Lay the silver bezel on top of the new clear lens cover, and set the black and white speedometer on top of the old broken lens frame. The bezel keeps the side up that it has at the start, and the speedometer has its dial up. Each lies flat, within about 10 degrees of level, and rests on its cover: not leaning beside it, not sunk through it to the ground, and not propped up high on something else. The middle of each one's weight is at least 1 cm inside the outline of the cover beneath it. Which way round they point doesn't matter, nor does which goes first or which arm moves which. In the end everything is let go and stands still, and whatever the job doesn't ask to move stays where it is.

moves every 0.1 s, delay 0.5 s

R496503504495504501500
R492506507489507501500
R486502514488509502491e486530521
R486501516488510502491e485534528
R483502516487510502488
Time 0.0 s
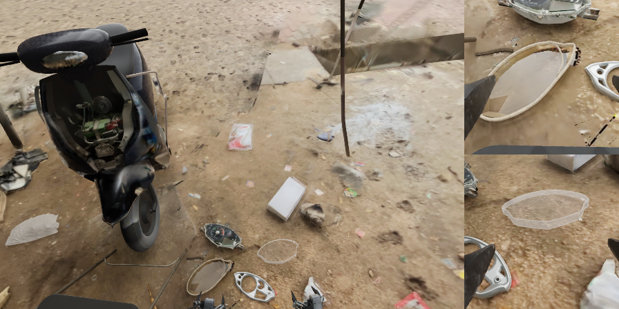C549 R587808302483557580598502519102e620734160 L482811296507560580599503489101e463732153

R483503517487510503493
R480505517487509502490
R480511513485508500493e534530580
R471515510486508501488e499531568
R470517511487508500491
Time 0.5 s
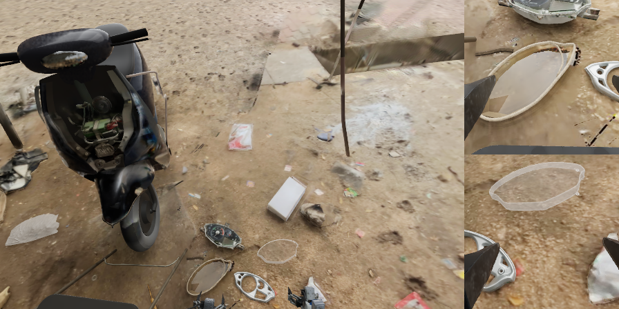C549 R583814304496577564600506499092e617746172 L482811296507560580599503489101e463732153

R479512506492505501494
R479512504494504501489e487510526
R477519498491506500490e485510529
R469520500491506501493
R470521498492505501490
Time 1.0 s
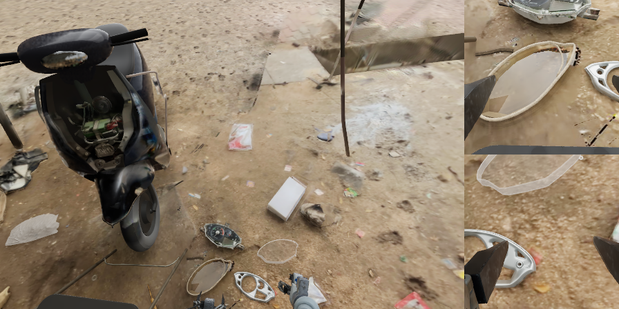C549 R572821308503591542598506480076e622760200 L482811296507560580599503489101e463732153

R471522495493505501491e485506524
R470523494493505501494e491504527
R483514498496502499500
R481514496497501500491
R477518494496502500491e495501519
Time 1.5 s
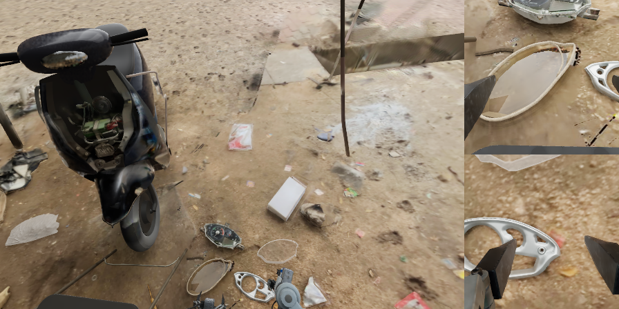C549 R560829308505596529595504469063e610767213 L482811296507560580599503489101e463732153

R474519492495502501494e497501524
R484514497497501499500
R486512497498501499493
R486510496498501500493e502499518
R489508497499501500495e507498521
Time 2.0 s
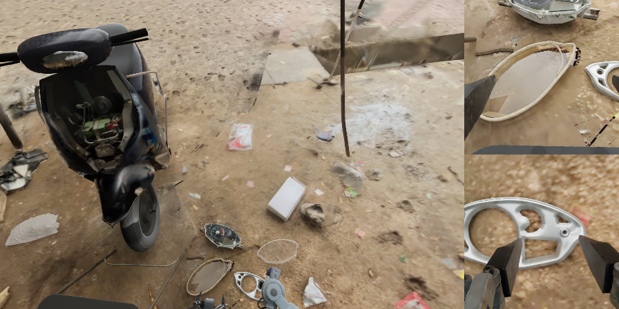C549 R547838304505598519593503463051e604769221 L482811296507560580599503489101e463732153

R494506501500500499500
R492505499
R493505498499501500500e504498514
R494505499e507497518
R497504501500500499500
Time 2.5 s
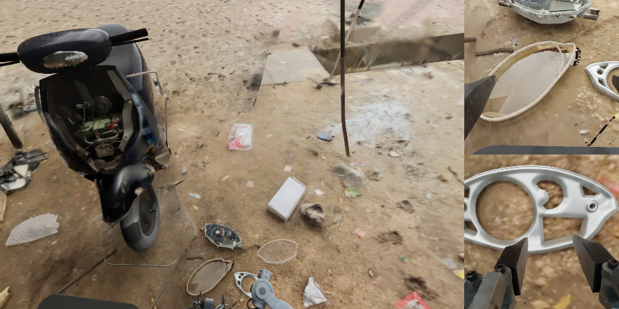C549 R540844302506599515592500460043e602769229 L482811296507560580599503489101e463732153

R495504500
R495503499e504497514
R497501500e506497513
R502500503
hold
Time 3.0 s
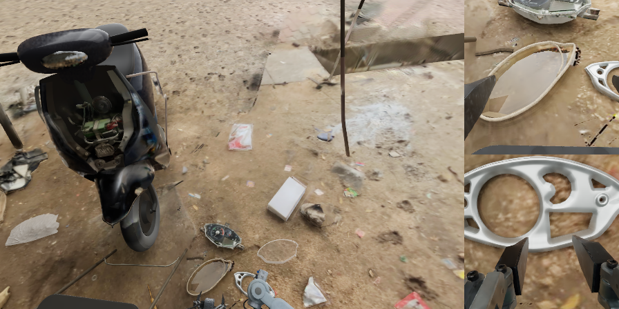C549 R537847301506599514591500459043e604768235 L482811296507560580599503489101e463732153

hold
hold
R502509505499500500500
R503517508
R503512506
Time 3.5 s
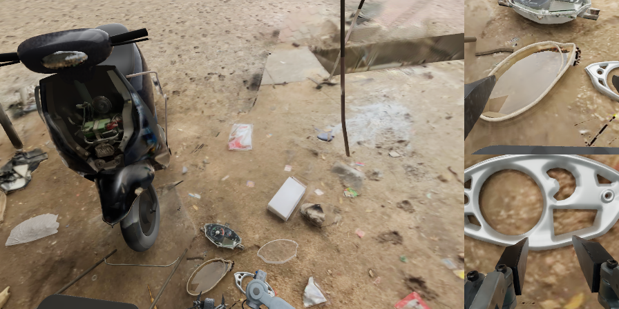C549 R535847301506599513591500459043e605767239 L482811296507560580599503489101e463732153

R501511503e507496515
R499512503e508495518
R505512505
R502510503
R501506501
R499505501e505496512
R498506501e506495514
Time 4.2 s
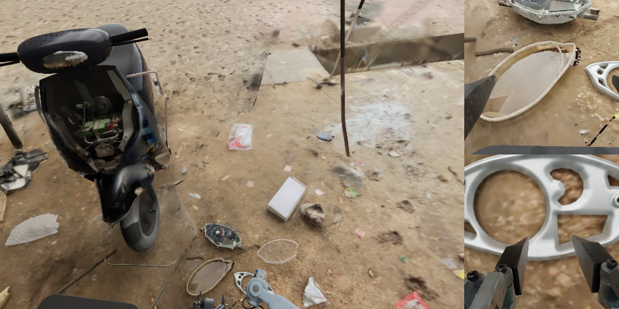C549 R536854303506599512591500459043e606767243 L482811296507560580599503489101e463732153

R502507503
R502508501
R501505500
R500501500499500500460e504497508
R498500500500500501460e504497508
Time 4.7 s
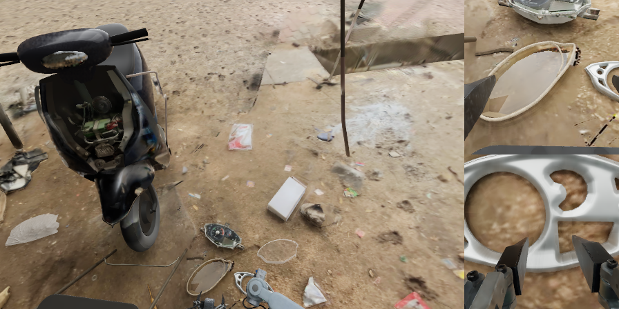C549 R536858304506599512591500459043e607765247 L482811296507560580599503489101e463732153

R501499503501499500469
R500500500500499500489
R499499500500500500493
R499499500500500500493
R499499500500500500493
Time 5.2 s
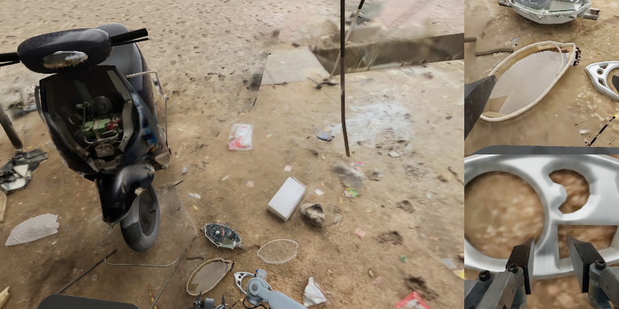C549 R537860304506599512591500459012e608764250 L482811296507560580599503489101e463732153

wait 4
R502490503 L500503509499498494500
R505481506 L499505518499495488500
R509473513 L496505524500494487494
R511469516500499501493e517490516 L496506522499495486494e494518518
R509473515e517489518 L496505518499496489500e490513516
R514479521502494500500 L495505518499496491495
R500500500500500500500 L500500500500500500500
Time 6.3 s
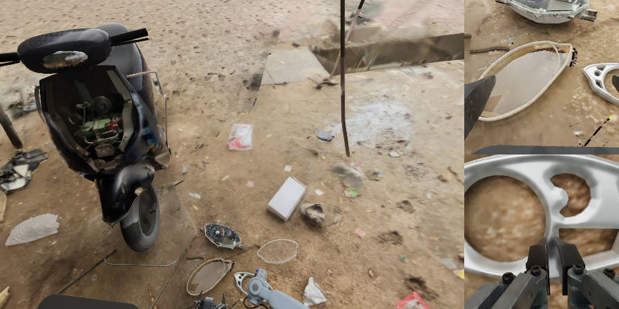C549 R538857305506599512591499460008e610763252 L483812300510560579599494492101e463735155

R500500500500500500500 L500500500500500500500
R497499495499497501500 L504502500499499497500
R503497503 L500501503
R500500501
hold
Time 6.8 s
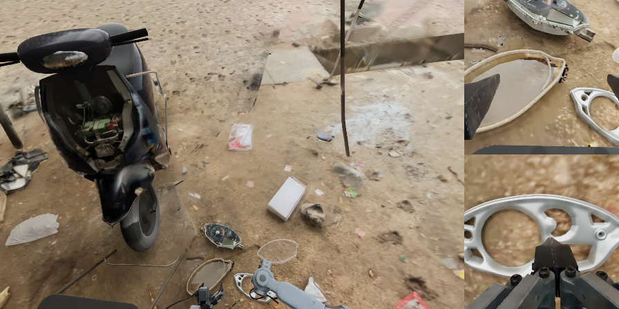C549 R543846312506599513592500461000e616760257 L482814307515558580598478498093e463742161

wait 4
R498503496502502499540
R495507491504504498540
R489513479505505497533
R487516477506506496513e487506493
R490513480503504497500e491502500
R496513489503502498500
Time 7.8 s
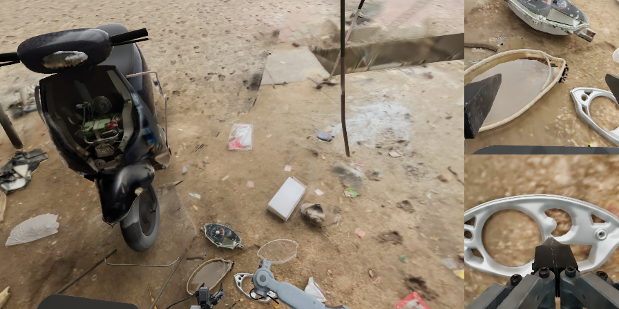C549 R542846312506599514592500462007e616760256 L483814307516559579597476499092e464742161

R499513496504503498500
R498514492502502498500
R499512494
R501510498e499498507
R502509500e501497509
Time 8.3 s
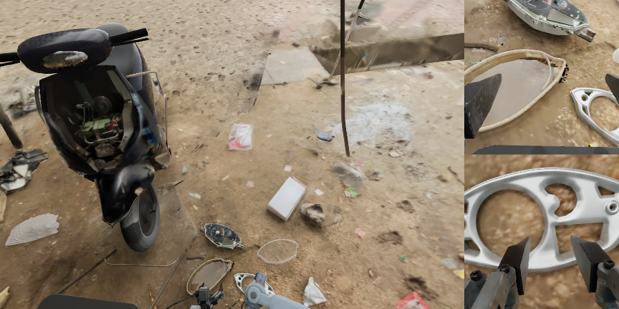C549 R538852305511597523589500454040e611762254 L483814307516559579597476499092e464742161

R503505503
R503505502
R502506501
R502507501
R501505500e501497508
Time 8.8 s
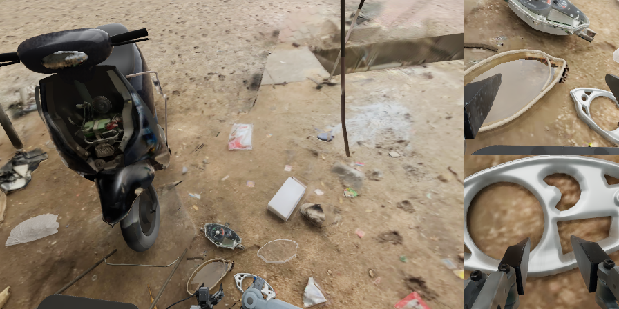C549 R537858303513596524588500452040e609763253 L483814307516559580597476499092e464742161

R501502499e501497508
R502500501
hold
hold
hold
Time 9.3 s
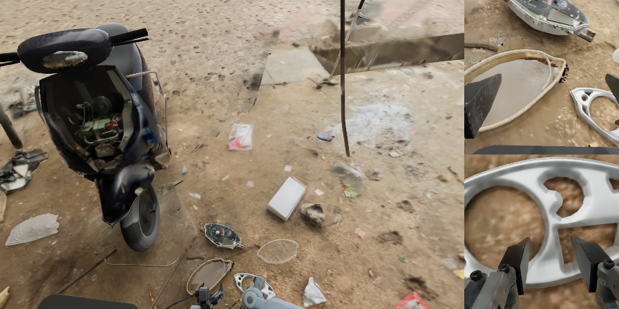C549 R537860303513596524588500452040e609762255 L483814307516559580597476499092e464742161

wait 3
R500501500
R500503500
R500503500500500500493
R500502499500500500493
R499501499500500500462e500498506
R499501499499500500466e500498506
R500500502500500500478
R501500502500500500492
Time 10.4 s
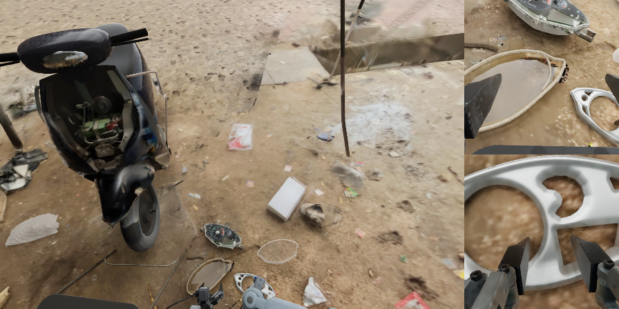C549 R538861304514596524588500452038e609762257 L483814307516559580597476499092e464742161

R500500501500500500492
R500500501500500500492
hold
hold
hold
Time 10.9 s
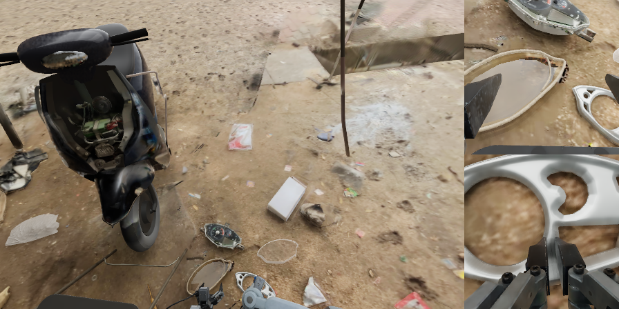C549 R538861303513596524588500452009e610761258 L483814307516559580597476499092e465743162

hold
R501494502 L501502508500497494500
R502487503 L502504516501494488500
R503476505 L502505521502493486495
R502469505 L501507523501491484495e501515517
R506468512501497501492 L501506522501492485494e495513517
R510470517501494501492 L502507519501494488500
R513476517501495500492e520485518 L503506514501495490500
R514485521500492501492e521483518 L502504515501494490500e497508512
R519492526500488500492 L501504516501494488500e493507514
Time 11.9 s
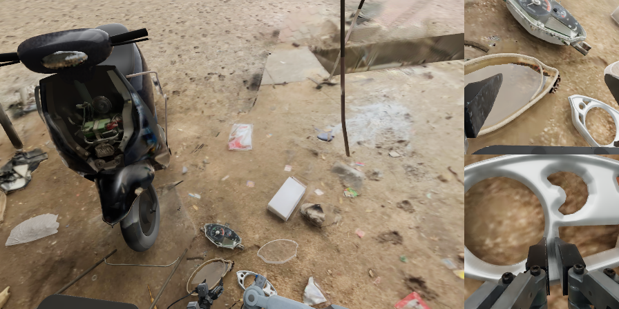C549 R540853305514596523588499452009e613759260 L483816315518554582589456509088e468747166

R524495526501489499492 L503505515501495490500
R521496525501489500492 L503506515501495489495
R522498526500488500492 L504505517501494488495e498508514
R522499525501489500492 L500505515501494490500e492506514
R523499525501489500492 L504506514501495490500
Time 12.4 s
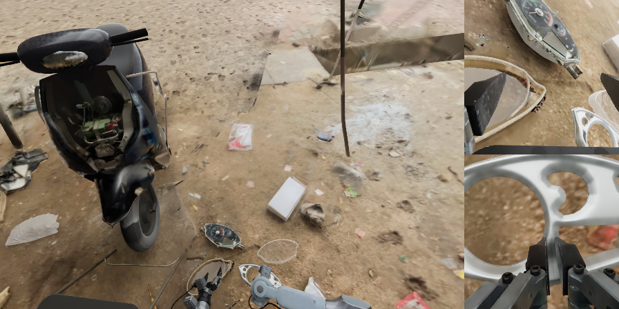C549 R547844315510596525594499465009e623753266 L484818324519548586577438518085e468753173

R524500525500488499492 L504506516501495488500
R524499525500490499492 L503504516501495489500e498507514
R523499526500490499492 L500504516501494489495e493505515
R525500527500488499492 L503506515501494489495
R525500526501489499492 L505506514501495490500
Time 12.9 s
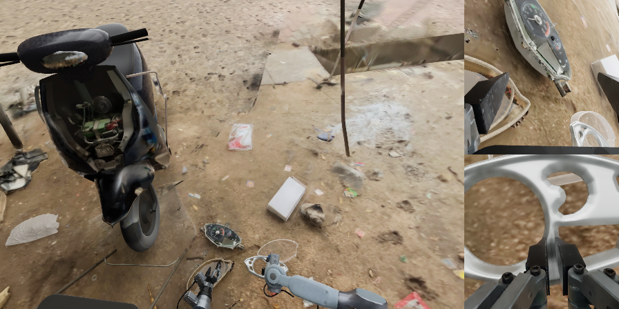C549 R557844327503596527599500486009e633745270 L484821331519543588561424524081e468757180

R526500526501490499492 L504505516501494489500e499506515
R523501524500489500492 L501505517501494488500e495506517
R523500523500491499492e508477515 L503505515501496490500
R519503518500493499492e504478516 L503505514501495490494
R515505515501493499492 L502504514501495490494e498504514
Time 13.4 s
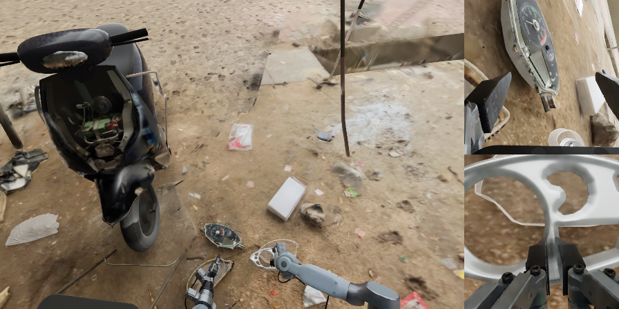C549 R569843341498596527600500507009e640736274 L485823339517537591542413528076e470761187

R514506511500495498492 L501503512501496492500e491502513
R511506508500497499492 L502503509500497495500
R505503506e499486512 L504502505500498496500
R503504501e498486513 L503502505500498496500e492500507
R503505501500498499492 L501502506501498495500e488500509
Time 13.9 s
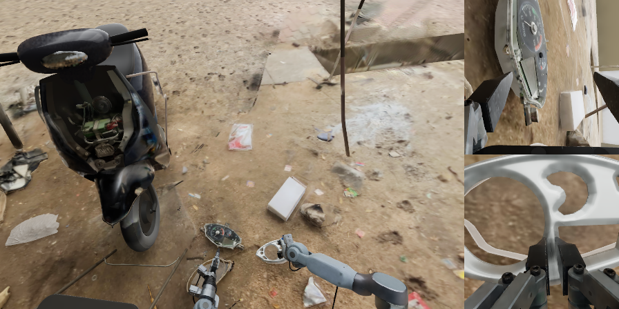C549 R576844351493596527597500523009e643728280 L485825347514532594519406529071e471763193

R501506500 L503501507501499496500
R501506500 L503503507500498495500
R500507500e495494509 L502502507501497495500
R500506499e495492510 L501501505501498496500e491500508
R502502500 L499501502e488498505
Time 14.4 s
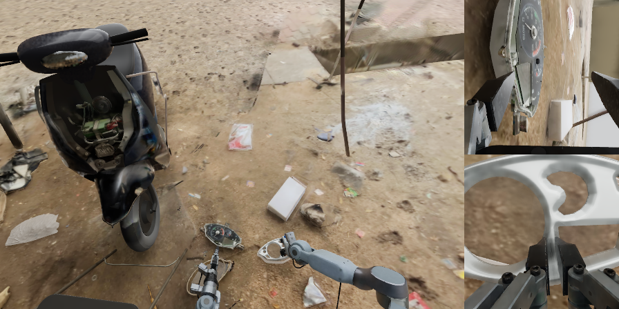C549 R580846353493596527597500526009e643724284 L486826351512530595510405529071e469764198

hold
L503499500
L502499500
L502499500
L502499500
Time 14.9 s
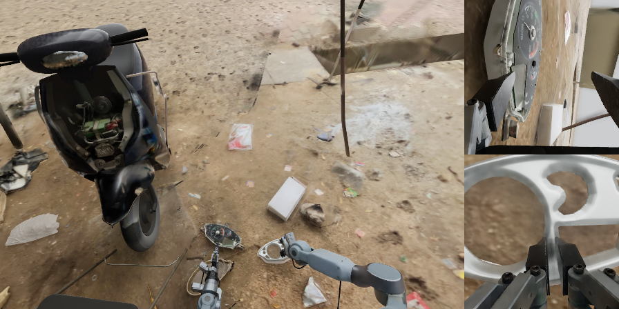C549 R580849353493596527596500527009e641722286 L486827354510529595503404529071e468765201

L502499500
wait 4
R499502500
R499503500
R501504500
R503506499e496495506
R502506499e495494507
R503504501
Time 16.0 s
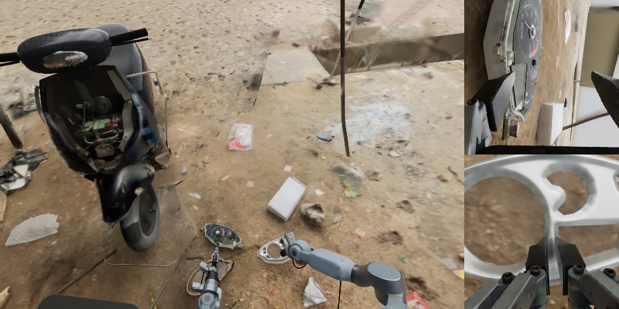C549 R580849353493596527596500527009e641722286 L486827354511529595503404529071e467765201

R502503502
R502504500
R501505500
R502506499e496497505
R502506499e495496506
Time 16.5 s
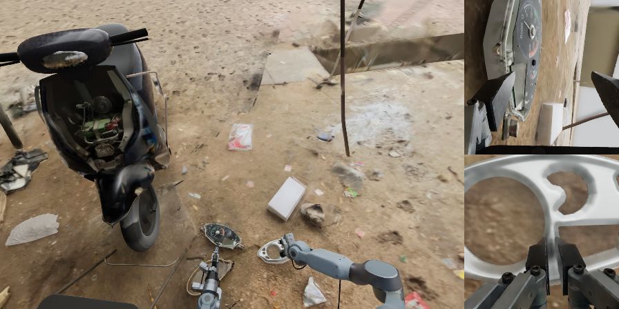C549 R579851353493596526596500527009e639721288 L486827354511529595503404529071e467765201

R500500500
hold
R500500499
hold
hold
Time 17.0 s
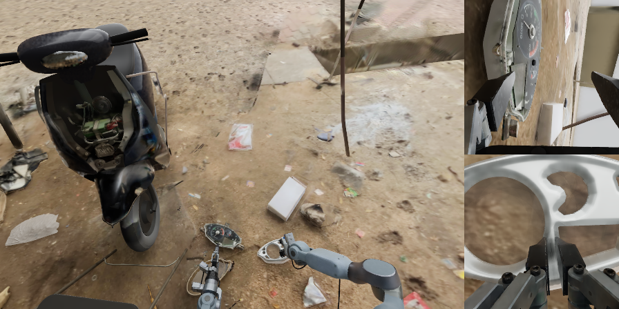C549 R579852354492596527596500527009e638720289 L486827354511529595503404529071e467765201

hold
hold
R501500500500500500524 L501509506
R501499500500500500524 L502519512500499501500
R501499500500500500522 L503528513
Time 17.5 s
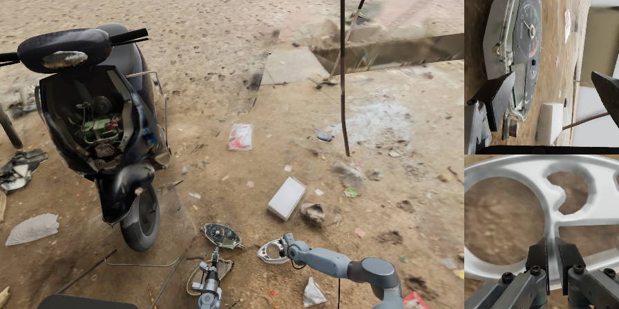C549 R579852354493596527596500527009e638719290 L486827354511529595503404529071e467765203

R502500499500500500509 L502530511e500504526
R503488496 L501524512e496502525
R504476493e515481499 L501518513
R502466492e518476498 L501509513
R500464492 L502505512
R500466490 L503503512
R499468491 L503502515e494499518
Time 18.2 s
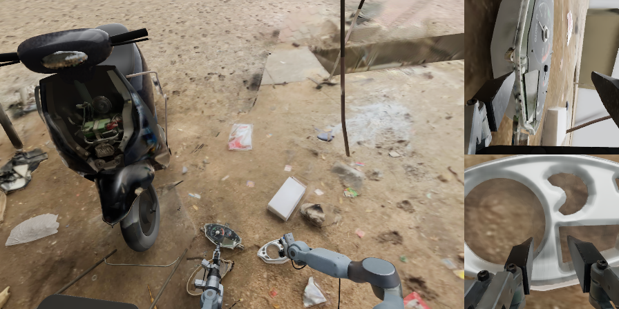C549 R580850353493596527596500527034e640717289 L487837360510528595503404528071e469767212

R500468492 L503501517e493498520
R499481496 L503498518
R498493500 L502495516
Re498493505 L499489502499502500500
Re497491506 L498484491499503500500
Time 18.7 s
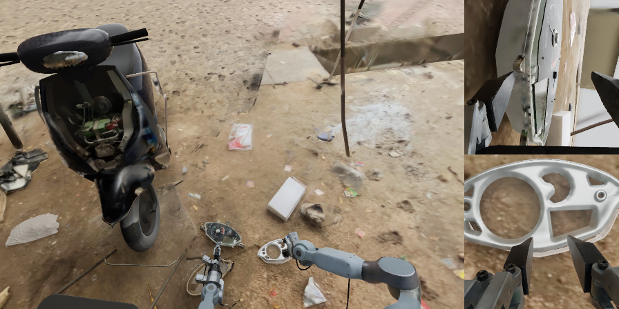C549 R582834348493596527596500526034e647709288 L488839367510529595502404529071e469767220

L496484487500503500500
L498488488e482495487
L498494493e487496494
L502496494500502500500
Re497493505 L501496493
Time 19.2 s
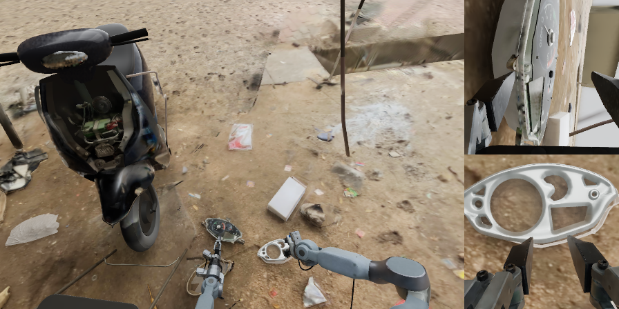C549 R581829348493596527596500527034e650705287 L487835371512530595504404529071e465766223

Re497492505 L497497493499502501500
L498496494
L498496494
L499496493
L497497494500501500500
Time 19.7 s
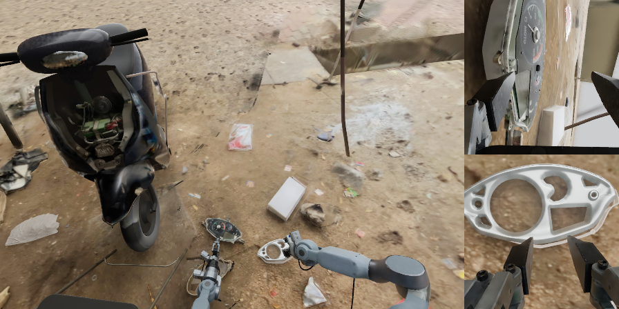C549 R581829347492596527596500527034e650703288 L487830367514529595504404529071e459764218

L497499497
Re498495503 L497500499
Re498495503
L499501499
L499501499
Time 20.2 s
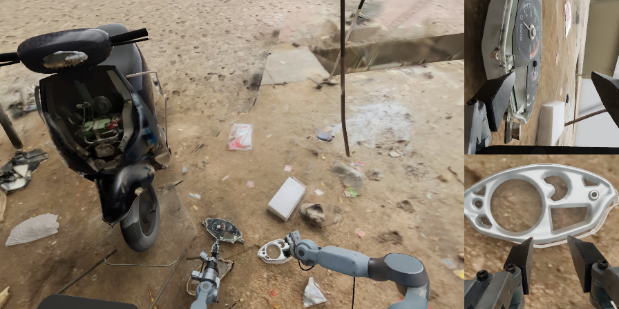C549 R581829348493596527596500527034e649701289 L487828365517529594506404529071e456763215

L498501499
hold
hold
hold
hold
